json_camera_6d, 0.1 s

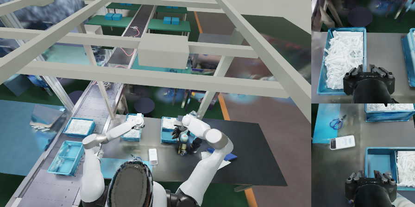R 158 314 1258, -34 59 73, 9 -75 65, 36. L -148 235 1333, -2 29 96, 100 8 0, 23. Camera 1298, 3 -65 -76
{"right": {"position": [0.158, 0.314, 1.258], "rotation": [-0.937, -0.283, -0.203, 0.086, -0.754, 0.652], "gripper": 0.036}, "left": {"position": [-0.148, 0.235, 1.333], "rotation": [0.076, -0.953, 0.292, 0.997, 0.079, -0.004], "gripper": 0.023}}

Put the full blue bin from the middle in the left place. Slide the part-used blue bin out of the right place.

{"right": {"position": [0.158, 0.314, 1.258], "rotation": [-0.937, -0.285, -0.202, 0.088, -0.753, 0.652], "gripper": 0.035}, "left": {"position": [-0.152, 0.245, 1.360], "rotation": [0.079, -0.952, 0.296, 0.997, 0.081, -0.004], "gripper": 0.024}}
